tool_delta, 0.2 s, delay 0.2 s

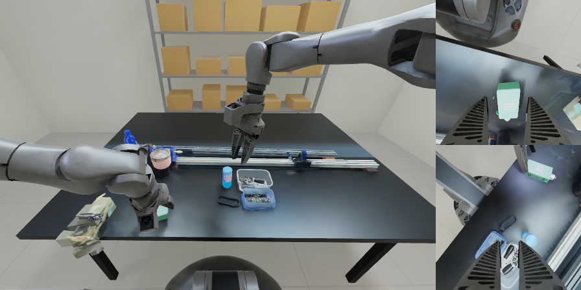R 78 394 509, -14 99 -10, -60 0 80, 36. L -209 533 397, -11 90 41, -97 0 -26, 80. Base. Camera 596, 0 55 84, 100 0 0

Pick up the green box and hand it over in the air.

R500500500500500500502 L501500532499500500503 B500500500
